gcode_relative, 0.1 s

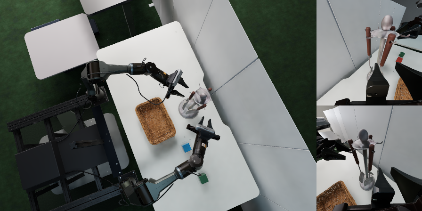R 525 -122 362, 63 67 -39, 73 -69 -1, 29. L 490 65 338, 60 -72 -35, -76 -64 1, 49. Camera 274 -96 1248, 6 15 -99, 93 -38 0

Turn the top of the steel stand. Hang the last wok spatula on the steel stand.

T1 G91 G1 X0.0 Y0.0 Z0.0 A0.0 B0.0 C0.0 S29.5
T2 G91 G1 X-6.4 Y8.1 Z4.4 A-0.2 B0.0 C-0.1 S56.3
